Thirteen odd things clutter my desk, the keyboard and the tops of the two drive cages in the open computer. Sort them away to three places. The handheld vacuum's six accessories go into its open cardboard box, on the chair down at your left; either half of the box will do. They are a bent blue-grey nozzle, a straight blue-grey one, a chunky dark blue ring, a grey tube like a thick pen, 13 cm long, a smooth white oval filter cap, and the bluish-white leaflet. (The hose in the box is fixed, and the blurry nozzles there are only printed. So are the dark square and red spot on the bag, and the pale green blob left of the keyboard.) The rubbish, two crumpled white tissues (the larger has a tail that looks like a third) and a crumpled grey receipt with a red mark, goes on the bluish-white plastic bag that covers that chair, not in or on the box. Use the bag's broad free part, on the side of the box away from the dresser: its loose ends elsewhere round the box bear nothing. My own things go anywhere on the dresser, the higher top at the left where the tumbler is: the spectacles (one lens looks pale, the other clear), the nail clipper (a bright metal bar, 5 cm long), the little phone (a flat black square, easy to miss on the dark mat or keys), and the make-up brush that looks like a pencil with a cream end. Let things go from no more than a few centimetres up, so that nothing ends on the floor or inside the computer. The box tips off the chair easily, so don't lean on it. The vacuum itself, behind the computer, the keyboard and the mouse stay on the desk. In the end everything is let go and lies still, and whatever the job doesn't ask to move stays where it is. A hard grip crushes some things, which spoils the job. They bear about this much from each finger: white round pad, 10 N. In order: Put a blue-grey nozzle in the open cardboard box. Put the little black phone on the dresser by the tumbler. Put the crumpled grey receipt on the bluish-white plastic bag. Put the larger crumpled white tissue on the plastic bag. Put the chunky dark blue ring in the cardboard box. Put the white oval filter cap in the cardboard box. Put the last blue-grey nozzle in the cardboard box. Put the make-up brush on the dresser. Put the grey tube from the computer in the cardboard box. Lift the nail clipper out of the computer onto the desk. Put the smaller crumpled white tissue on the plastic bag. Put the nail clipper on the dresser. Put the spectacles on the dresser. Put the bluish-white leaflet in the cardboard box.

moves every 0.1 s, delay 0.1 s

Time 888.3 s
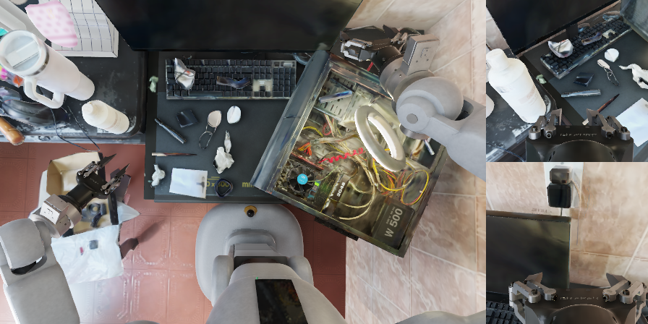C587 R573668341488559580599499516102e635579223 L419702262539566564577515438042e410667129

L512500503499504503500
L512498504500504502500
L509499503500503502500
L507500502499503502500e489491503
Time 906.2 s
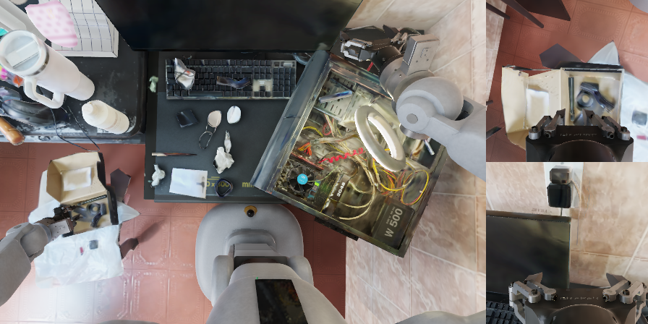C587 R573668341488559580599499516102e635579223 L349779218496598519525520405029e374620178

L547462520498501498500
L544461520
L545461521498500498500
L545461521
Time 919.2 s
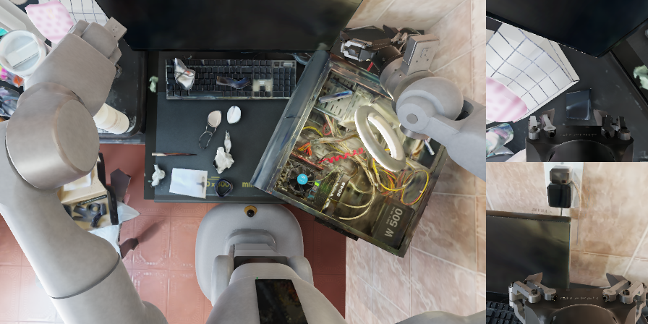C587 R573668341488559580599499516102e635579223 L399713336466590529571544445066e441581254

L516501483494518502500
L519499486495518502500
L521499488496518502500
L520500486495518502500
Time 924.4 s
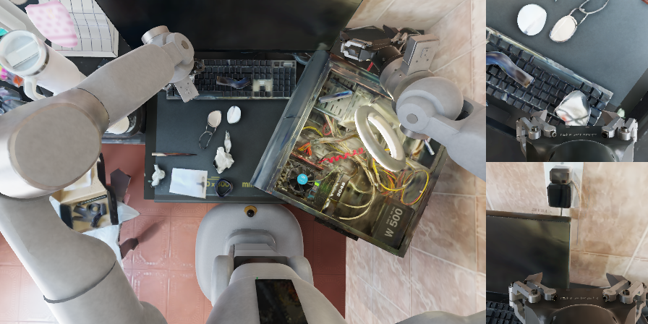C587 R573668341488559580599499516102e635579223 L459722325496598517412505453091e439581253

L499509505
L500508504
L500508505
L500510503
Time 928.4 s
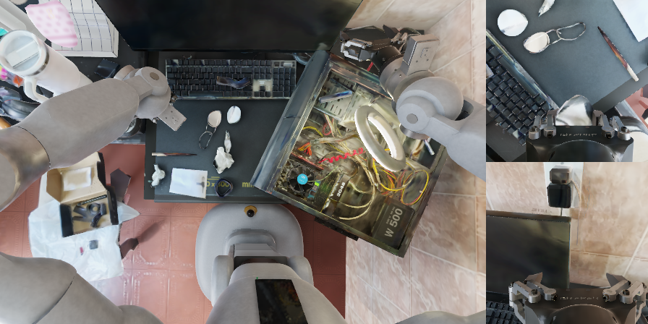C587 R573668341488559580599499516102e635579223 L445718299493599512437505423052e419574241

L484499465498488499490
L485499464498488498490
L485500464498488498490
L485500464498488499490
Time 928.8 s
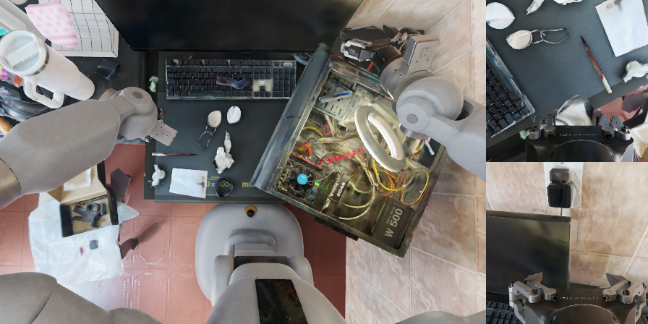C587 R573668341488559580599499516102e635579223 L438717285493599509452504413052e411572233

L484501465498487499490
L485501465498487498490
L484502465498487498490
L485503465498487499490
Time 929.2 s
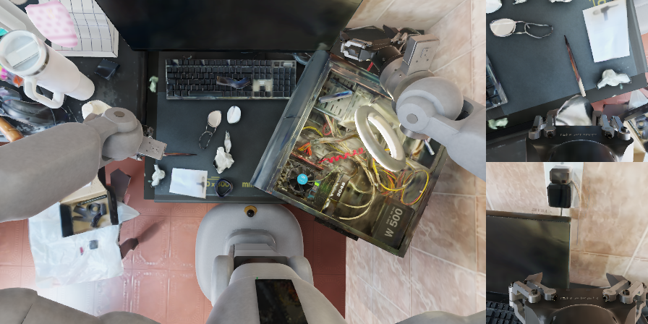C587 R573668341488559580599499516102e635579223 L431717272493600505469503405052e403571225

L484505466498487499490
L485505466499488498490
L484507466499487498490
L485508466498487498490e489500481
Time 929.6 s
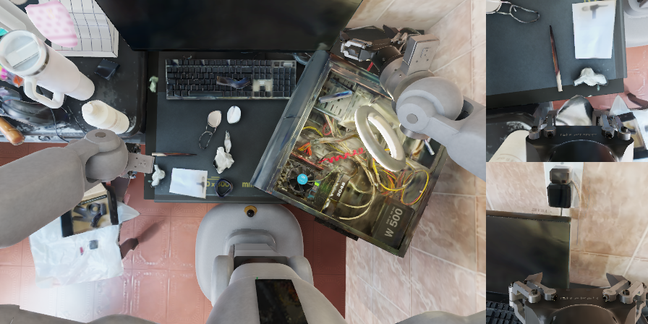C587 R573668341488559580599499516102e635579223 L424719259494600503487502401052e395572215

L484509467498487499490e493498484
L483509468498487499490
L484511467498488498490
L484513469498490499490
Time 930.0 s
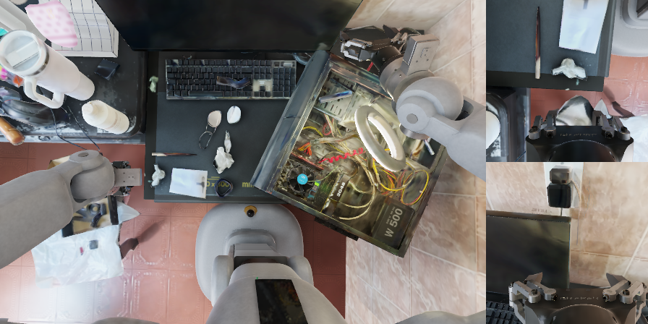C587 R573668341488559580599499516102e635579223 L417723247495600500505500400052e391573208

L484514469499494499490e501496495
L484515470e504493500
L483515469499499500490
L484516470
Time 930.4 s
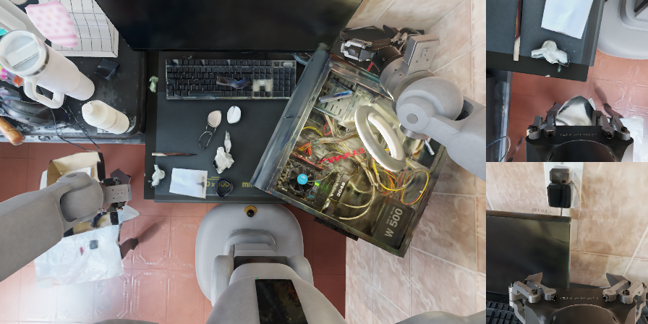C587 R573668341488559580599499516102e635579223 L410728235496600499512499401052e390572204

L485518471499498499490
L485519472
L483520474
L483521473499498500490
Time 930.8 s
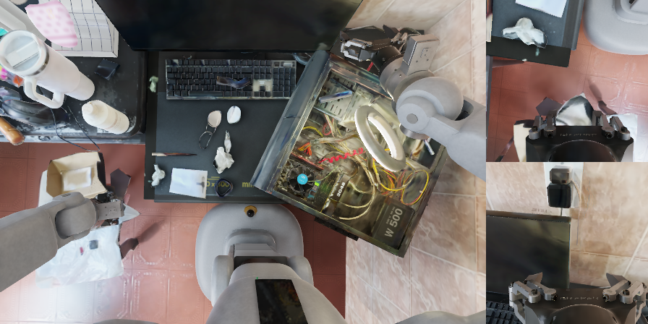C587 R573668341488559580599499516102e635579223 L404735224496600498514499401052e388575203

L483522473
L484523475e493515502
L483524476500498499490
L482524476
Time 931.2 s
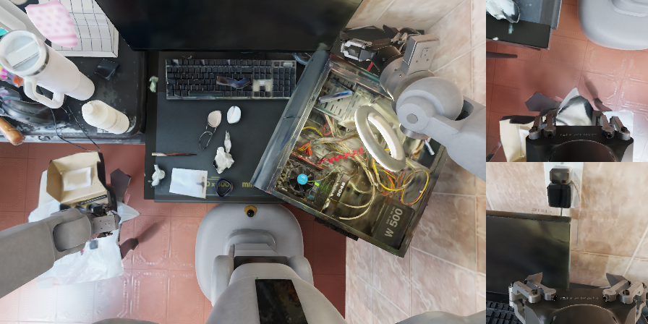C587 R573668341488559580599499516102e635579223 L397744215496600498515499401052e385580202

L482525476
L483525477499498500490
L483526477
L482525478
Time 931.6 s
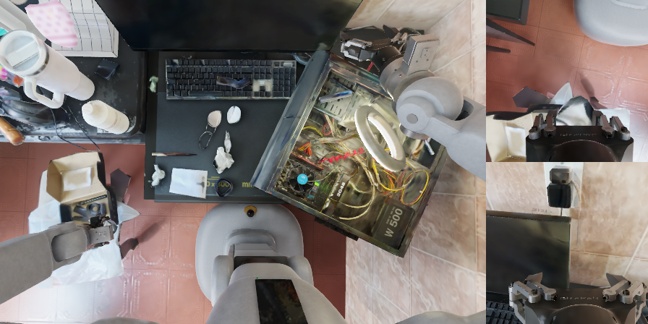C587 R573668341488559580599499516102e635579223 L391754206497600498517498401052e381589200

L482525477500498500490
L482525477
L482526477
L482526478499498500490
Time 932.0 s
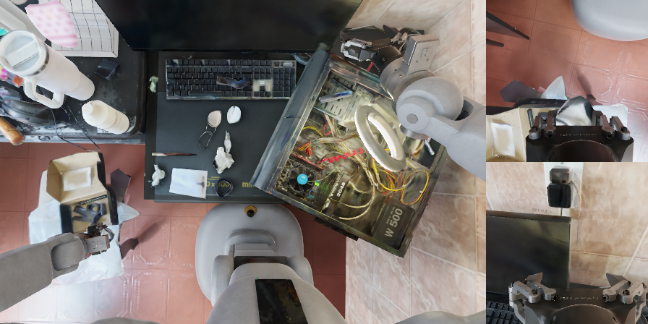C587 R573668341488559580599499516102e635579223 L385763198497600498518498402052e378597196

L482525478
L481525479
L481525478
L482525478500498500490
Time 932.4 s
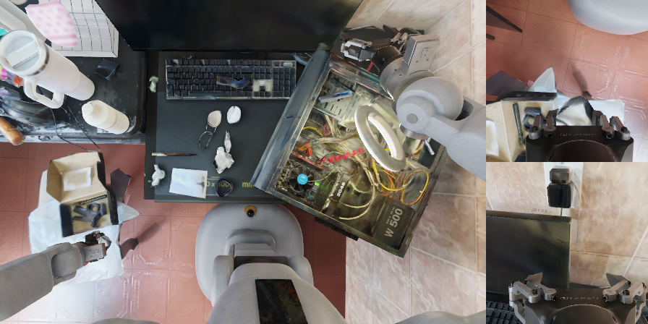C587 R573668341488559580599499516102e635579223 L377774188497600497519498402052e375608187

L482525479
L481525478
L481525478499498501490
L481525479
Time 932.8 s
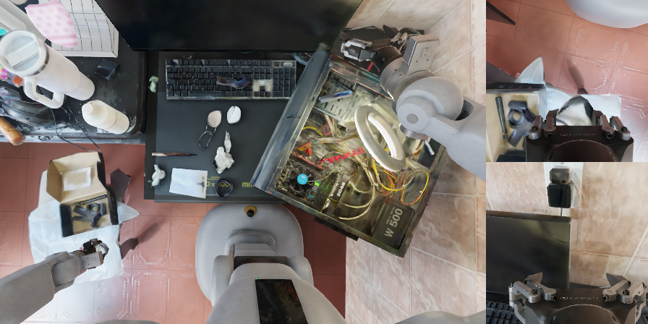C587 R573668341488559580599499516102e635579223 L371784179497600497521497402052e374618178

L482525481500498500490
L480525480
L480525479
L481525477500498500490
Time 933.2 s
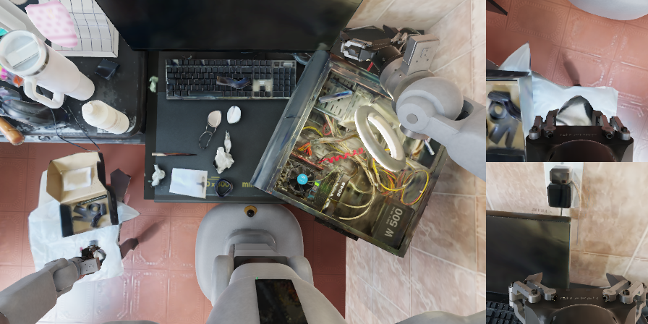C587 R573668341488559580599499516102e635579223 L364794172497600496522497403052e375628169

L481525478
L480526478
L487516487e508520485
L491516491500498501490e509520487
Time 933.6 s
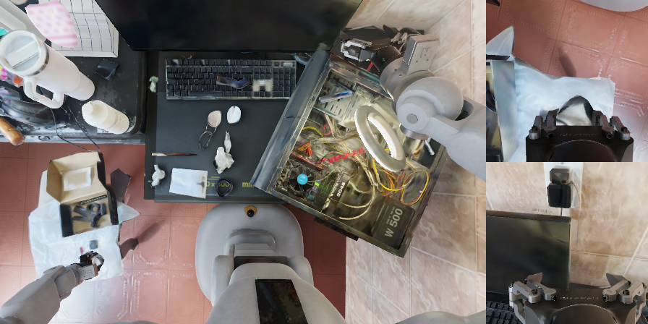C587 R573668341488559580599499516102e635579223 L358804163498600496523497403051e379639161

L494520495
L497522492
L496512494
L497509498
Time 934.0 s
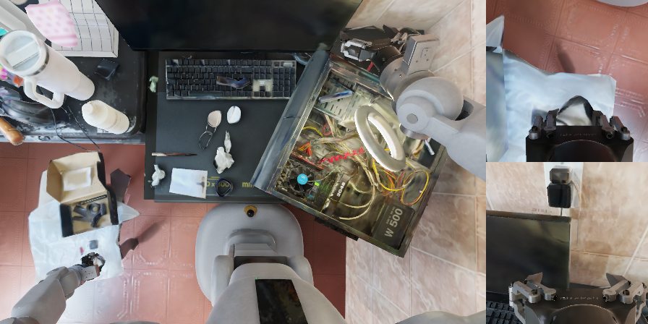C587 R573668341488559580599499516102e635579223 L356811161497600497525498403051e383648157

L500511499
L503513498
L501510497
L500508498
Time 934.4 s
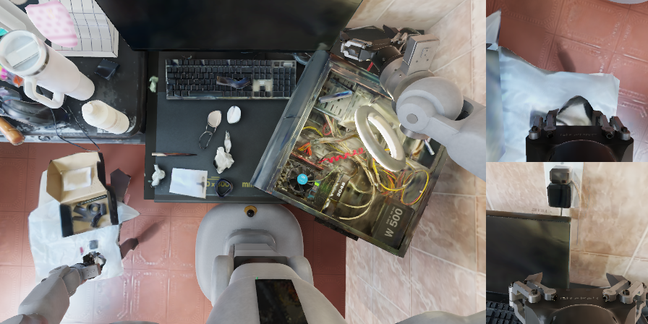C587 R573668341488559580599499516102e635579223 L355815161497600497525498403051e385652157

L501507498
L502507498
L502507498
L502507498
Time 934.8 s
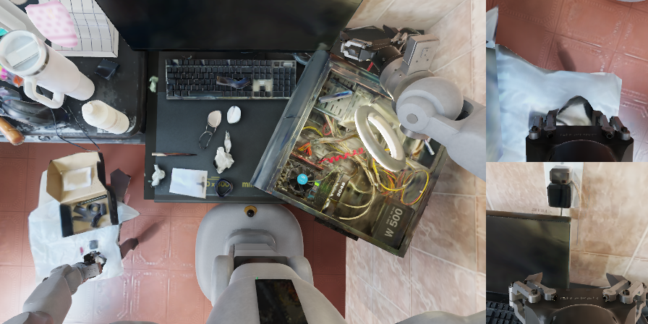C587 R573668341488559580599499516102e635579223 L355817161497600497525498403051e386655157

L503505498
L502502497
L502501498
L503501498
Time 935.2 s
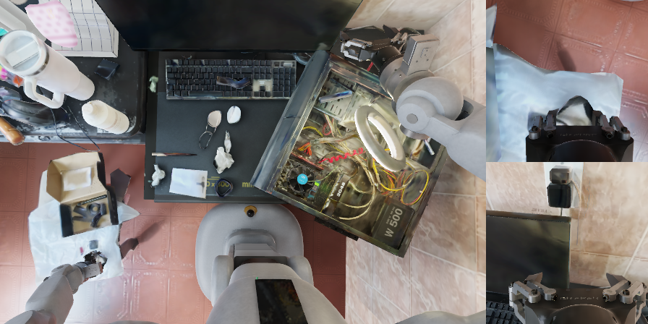C587 R573668341488559580599499516102e635579223 L355819161497600497525498403051e387657157

L503501498
L503501498
L503501498
L502501499
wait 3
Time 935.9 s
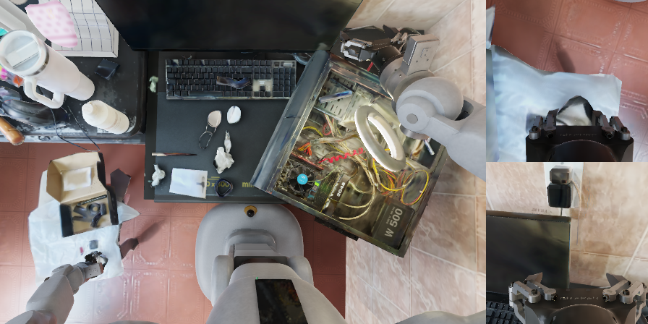C587 R573668341488559580599499516102e635579223 L356819161497600497525498403051e387657157

hold
L500500500500500500540
L500499500500500500540
L500499500500500500539
L500498500500500500520
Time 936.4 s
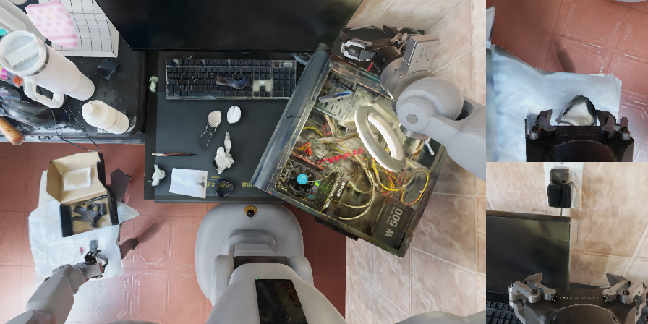C587 R573668341488559580599499516102e635579223 L356819161497600497525498403081e387655157

L499474501500500500507
L499451502
L504441507
L519445510
